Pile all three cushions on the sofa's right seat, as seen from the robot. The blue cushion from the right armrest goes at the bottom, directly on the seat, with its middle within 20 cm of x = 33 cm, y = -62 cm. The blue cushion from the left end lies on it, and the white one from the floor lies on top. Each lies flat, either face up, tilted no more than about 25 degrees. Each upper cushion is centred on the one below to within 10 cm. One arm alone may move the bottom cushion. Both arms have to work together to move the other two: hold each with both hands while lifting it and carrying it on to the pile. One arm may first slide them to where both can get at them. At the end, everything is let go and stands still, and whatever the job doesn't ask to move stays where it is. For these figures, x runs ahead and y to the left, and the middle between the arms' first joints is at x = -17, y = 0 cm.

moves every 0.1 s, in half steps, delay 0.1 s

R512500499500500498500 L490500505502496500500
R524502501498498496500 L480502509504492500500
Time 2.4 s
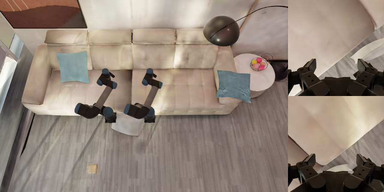C563 R513999566500600497575498434085 L389999568499600498575499434084

R556504501495496490500 L455504521508482498500
R586506499493494484500 L432506530512472495500
R628510501489490475500 L394510544516458493500
R664512499486488469500 L365512556520446493500
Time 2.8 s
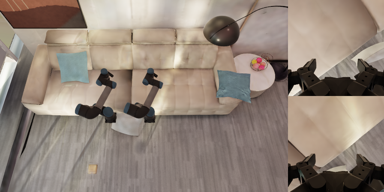C563 R518999566504600496576494436085 L384999570500600501579501439084

R692514499482486463500 L340516567524436491500
R712516498480484461500 L322518574528430490500
R722518498480484459500 L310518579529426488500
R728518497478484457500 L304518581531422488500
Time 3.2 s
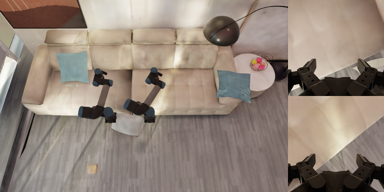C563 R540999567519598491578479441085 L367999578502599512592502461084

R730518497478484457500 L300520581531422488500
R730518495478484457500 L298518581531420488500
R730518495478482457500 L296518582531420488500
R730520495478482457500 L296516584531420486500
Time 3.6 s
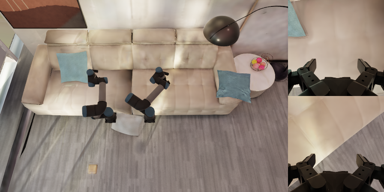C563 R567999567537592485576461449085 L343999589501597525600501492084

R730520495478482457500 L296516584531420486500
R730520493478484457500 L298516583533420486500
R728520493478484457500 L298516583533420488500
R728522491478484457500 L298516583533420488500
